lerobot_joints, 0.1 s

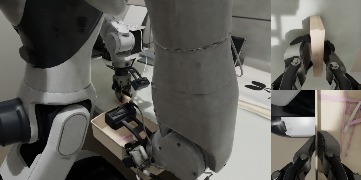R joints -28 32 -42 -110 -111 -13 -49, -47 -347 83, 2 74 -67, 100 1 3, 3. L joints 14 -84 23 -102 21 12 -63, 184 -47 28, -6 -11 -99, -100 0 6, 16. Camera -298 -645 492, 60 64 -48, 73 -68 0
{"right_j1.pos": -27.8, "right_j2.pos": 31.8, "right_j3.pos": -42.4, "right_j4.pos": -110.1, "right_j5.pos": -111.5, "right_j6.pos": -12.9, "right_j7.pos": -49.3, "right_grip.pos": 2, "left_j1.pos": 14.2, "left_j2.pos": -83.9, "left_j3.pos": 23.1, "left_j4.pos": -101.5, "left_j5.pos": 21.5, "left_j6.pos": 11.8, "left_j7.pos": -62.8, "left_grip.pos": 13}

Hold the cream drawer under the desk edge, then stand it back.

{"right_j1.pos": -26.2, "right_j2.pos": 30.3, "right_j3.pos": -39.2, "right_j4.pos": -111.1, "right_j5.pos": -109.0, "right_j6.pos": -17.8, "right_j7.pos": -48.0, "right_grip.pos": 0, "left_j1.pos": 14.3, "left_j2.pos": -83.9, "left_j3.pos": 23.1, "left_j4.pos": -101.5, "left_j5.pos": 21.5, "left_j6.pos": 11.8, "left_j7.pos": -62.8, "left_grip.pos": 8}
